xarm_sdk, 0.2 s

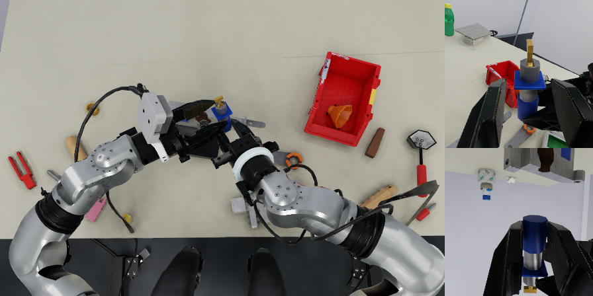R 335 3 215, 73 46 -50, -53 84 0, 20. L 342 22 250, 53 -85 -2, -82 -51 26, 39. Camera 137 -6 823, 26 2 -97, 8 -100 0
right.set_servo_cartesian([335.1, 3.0, 215.2, -179.4, 59.8, -147.2])
right.set_gripper_position(206)
left.set_servo_cartesian([342.2, 22.5, 250.2, 95.2, -74.9, 26.8])
left.set_gripper_position(405)

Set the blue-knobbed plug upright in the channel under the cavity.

right.set_servo_cartesian([335.1, 3.0, 215.3, -179.4, 59.7, -147.2])
right.set_gripper_position(56)
left.set_gripper_position(125)
